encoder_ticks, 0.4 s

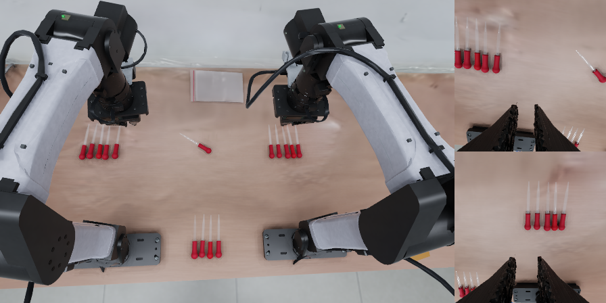R joints 12 88 79 -81 0 11, 255 -163 163, -1 0 -100, 1 -100 0, 22. L joints -10 87 77 -80 0 -18, 255 175 161, 0 0 -100, 13 -99 0, 18. Camera -5 29 717, 32 -9 -94, -4 -100 9
2187,3053,2947,1127,2049,2177,22,1932,3038,2928,1139,2052,1840,18

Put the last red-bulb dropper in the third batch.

2187,3053,2947,1127,2049,2177,23,1768,3083,2918,1196,2046,1472,18
